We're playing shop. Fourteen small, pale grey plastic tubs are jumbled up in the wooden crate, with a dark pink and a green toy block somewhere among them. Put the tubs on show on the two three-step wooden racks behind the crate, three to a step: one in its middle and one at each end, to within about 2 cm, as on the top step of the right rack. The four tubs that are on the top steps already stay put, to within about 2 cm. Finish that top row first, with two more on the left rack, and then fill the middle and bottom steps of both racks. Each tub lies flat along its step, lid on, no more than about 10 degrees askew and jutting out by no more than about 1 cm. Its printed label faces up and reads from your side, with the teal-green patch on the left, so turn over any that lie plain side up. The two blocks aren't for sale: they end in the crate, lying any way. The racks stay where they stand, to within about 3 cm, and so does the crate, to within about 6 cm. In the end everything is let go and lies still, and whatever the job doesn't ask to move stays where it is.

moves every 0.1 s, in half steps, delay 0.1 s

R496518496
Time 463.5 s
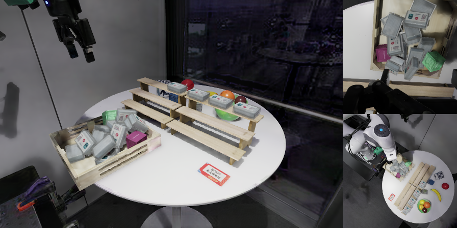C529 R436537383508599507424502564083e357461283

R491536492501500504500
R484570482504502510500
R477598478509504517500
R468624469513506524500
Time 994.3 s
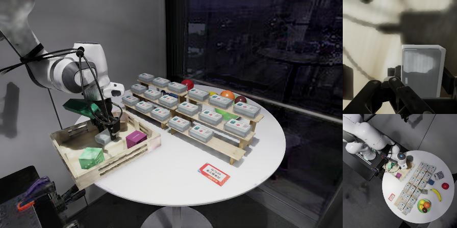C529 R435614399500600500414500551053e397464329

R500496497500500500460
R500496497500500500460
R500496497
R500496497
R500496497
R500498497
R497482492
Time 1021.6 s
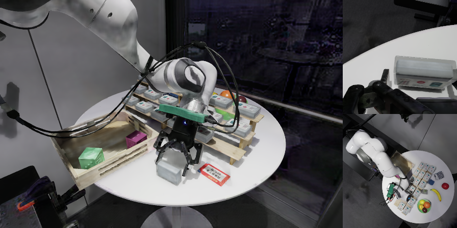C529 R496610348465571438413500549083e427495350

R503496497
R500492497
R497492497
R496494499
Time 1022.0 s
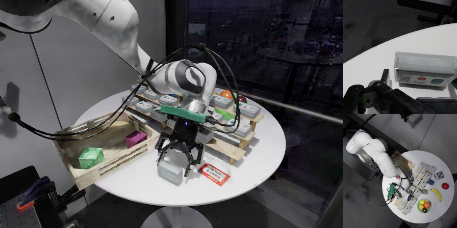C529 R497611347466570437413501549083e427497351

R494496500
R493496502
R493496502
R493496502
R493498502
R493498502
R492500500
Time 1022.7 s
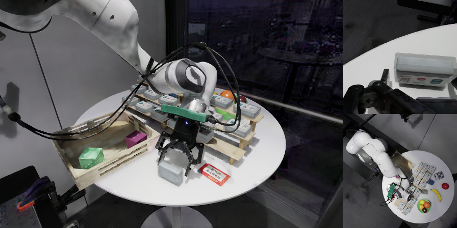C529 R497610347466570437413501549083e427496351

R493502499
R493502499
R496502499
hold
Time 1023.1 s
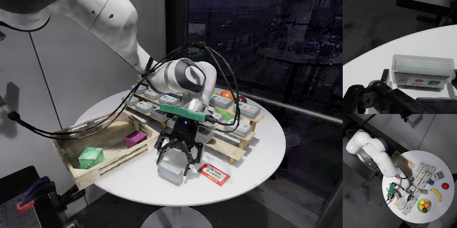C529 R496610347465570438413501549083e427496350

hold
R504504501
R504504501
R504504501
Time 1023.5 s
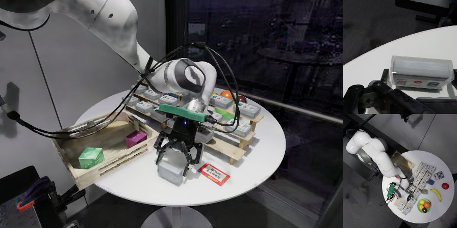C529 R495610347465570438413500549083e427495350

R504504501
R504502501
R504502501
hold
hold
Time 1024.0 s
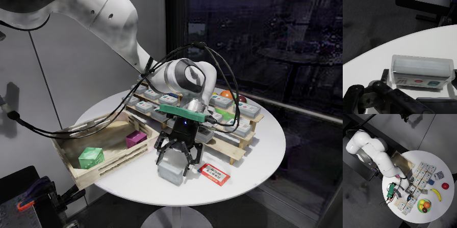C529 R496610347465571438413500549083e427495350

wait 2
R500502500500500500460
R500502500500500500460
R500502500500500500460
R500502500500500500460
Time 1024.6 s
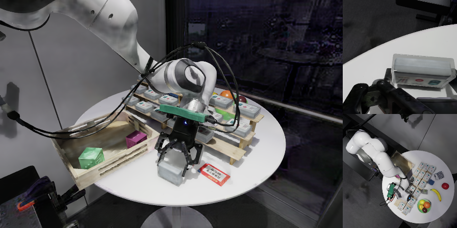C529 R496610347465571438413500549076e427495350

R500500500500500500460
R500500500500500500460
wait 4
R500484500
R500466500
R507456504507500496490
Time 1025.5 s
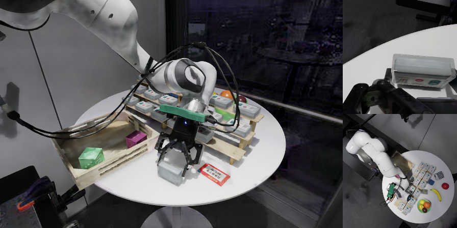C529 R496610347465571438413500549076e427495350

R514446505511500491490
R523446508529502481490
R527450507543502472490
R528458505560504466490
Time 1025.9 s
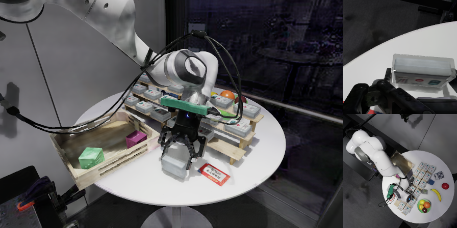C529 R502605350473579446413503549076e425488345

R521462507574508466490
R516466510583510469490
R513470510587512473490
R512474511587512476490
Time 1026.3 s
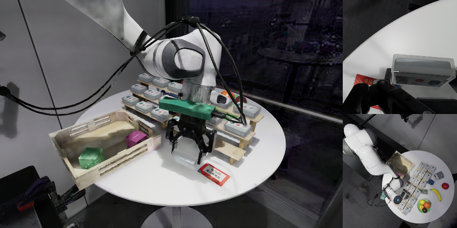C529 R508601352486596475414501551076e420477334

R516476515586512477490
R520478517579512479490
R524478518576510479490
R530478521569510477490
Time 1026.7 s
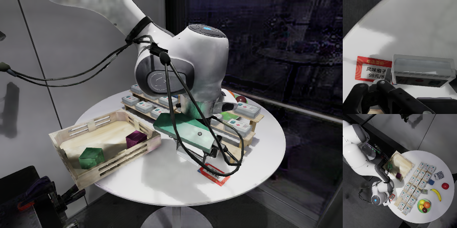C529 R513599354500597525416486553076e417469321

R537478522565510476490
R544476523555512472490
R550474526547514468490
R556476526532518464490
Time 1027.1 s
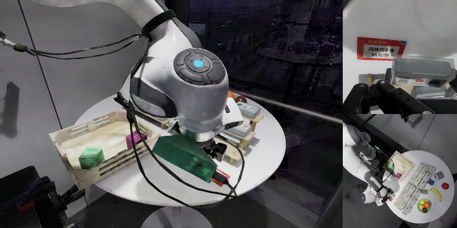C529 R518596356512586550416482552076e418468316

R557478527520520461490
R557482527508520463490
R557484530499520466490
R561486529495518470490
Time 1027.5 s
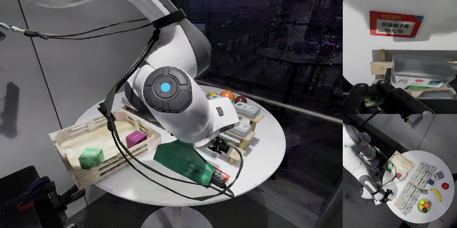C529 R525593359534576556419493558076e419469315

R570484531494518475490
R578496537495514482490
R581510542498512487490
R579532545501510493490
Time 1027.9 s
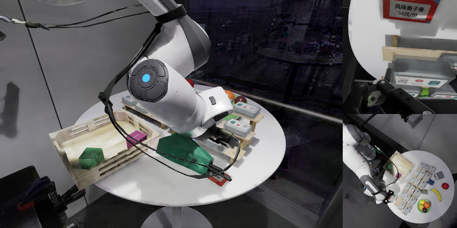C529 R531590361547573550423505564076e419469318

R572548544501508496490
R563554541503506497490
R556554540
R550546537
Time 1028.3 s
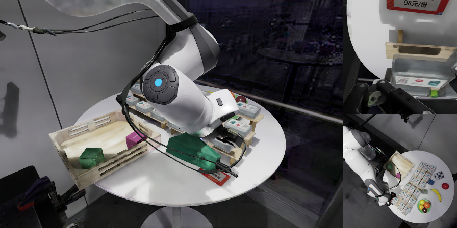C529 R538595366549572549425506566076e425475321

R547538534
R542530532
R539524529
R533518523
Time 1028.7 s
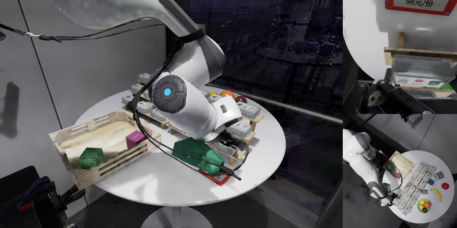C529 R541599369549572549425506566076e429478324

R529512519
R524510515
R522508515
R522508515
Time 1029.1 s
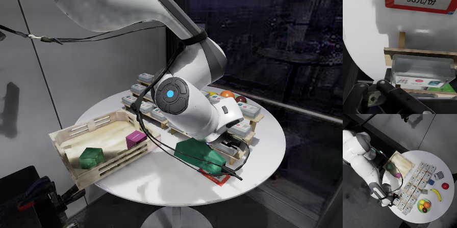C529 R542600369549572549425506566076e430480324

R522508515
R519508512
R514508508
R509506503
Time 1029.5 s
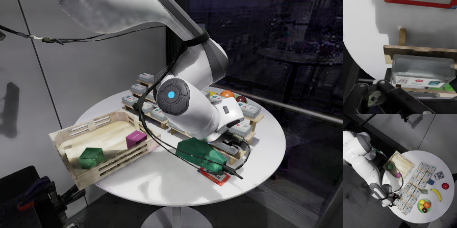C529 R544601371550571549426506567076e431481325

R504502499
R501498496
R499494496
R497494497
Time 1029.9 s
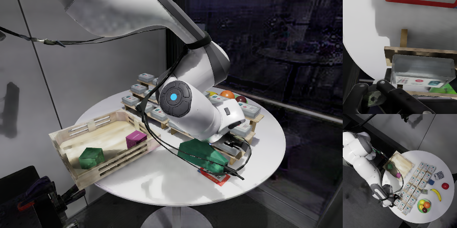C529 R545601371551571549426507567076e432482326

R497494500
R496494501
R496494501
R496494501
R496494499
R496494499
R496494499500500500514
R496496499500500500508
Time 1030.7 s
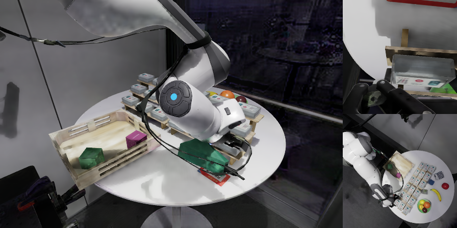C529 R545601371551571549426507567076e432482326

R496496499500500500508
R496498499500500500505
R494500500
R493502499
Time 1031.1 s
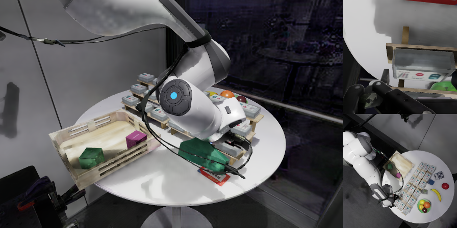C529 R545600371551571549426507567083e432482326

R493504499
R494502497
R496502499
hold
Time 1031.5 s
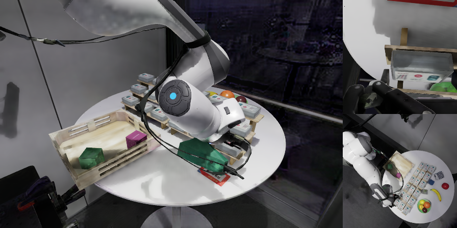C529 R545601371551571549426507567083e432482326

hold
R494478494
R487458488
R470418471
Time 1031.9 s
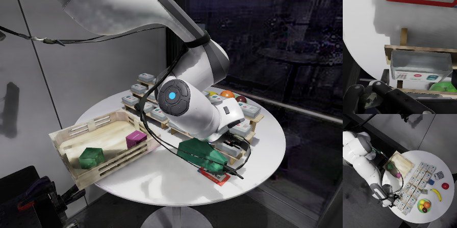C529 R544600371551571549426507567083e430481325

R450384457
R425358439
R405344425
R401356421
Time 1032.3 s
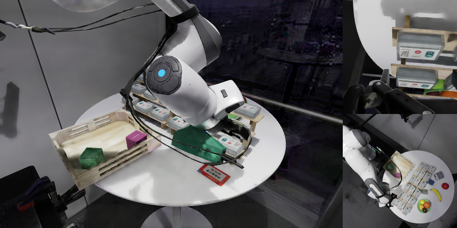C529 R540585365552571548427509567083e421472321

R404372421
R422408436503498506500
R443436453503496506500
R466468475502496507500
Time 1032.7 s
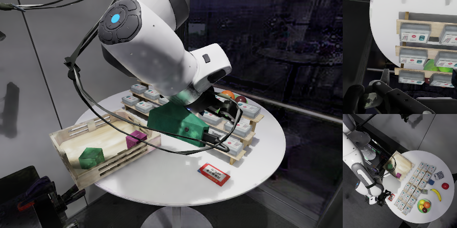C529 R528566354553570547427509568083e402461311

R486490489500496506500
R497500500500498506500
R504504504
R507502504
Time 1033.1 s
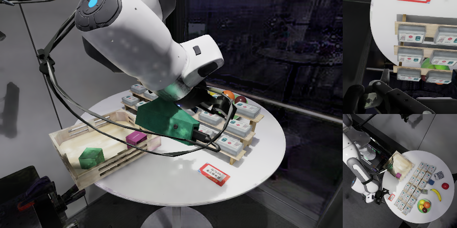C529 R524563351552570548427508568083e396459308

R509500505
R510500504
R510500501
R510498501
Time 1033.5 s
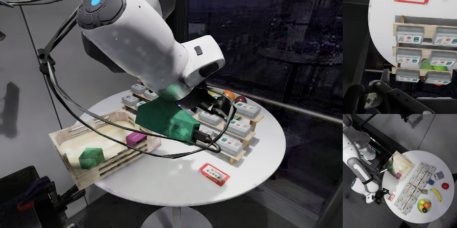C529 R524563351551571548426507567083e396459308

R510498504
R510500504
R507502504
R506504503
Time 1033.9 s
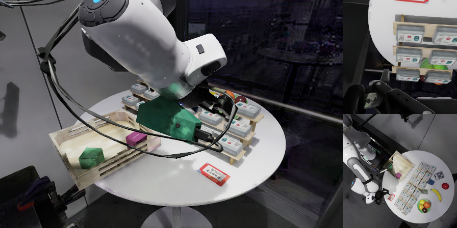C529 R525562352551571549426507567083e396459308

R506506500
R506506500
R504504499
hold
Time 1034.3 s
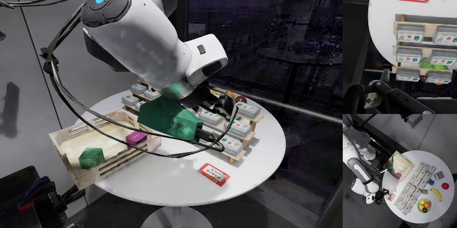C529 R525563352551571549426507567083e397459308

hold
hold
hold
hold
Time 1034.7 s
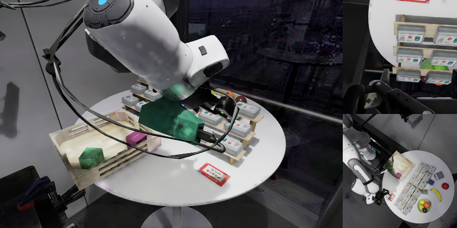C529 R525563352550571549426507567083e398459309

hold
hold
hold
hold
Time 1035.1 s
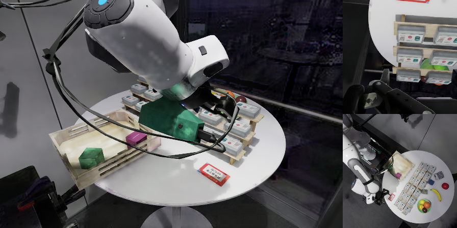C529 R525563352551571549426507567083e398459309

hold
hold
hold
hold
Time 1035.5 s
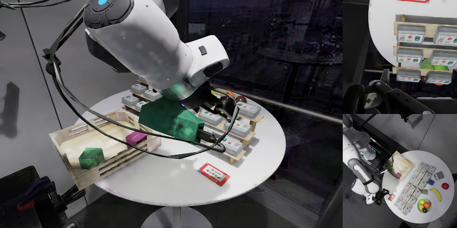C529 R525563352551571549426507567083e398459309

hold
hold
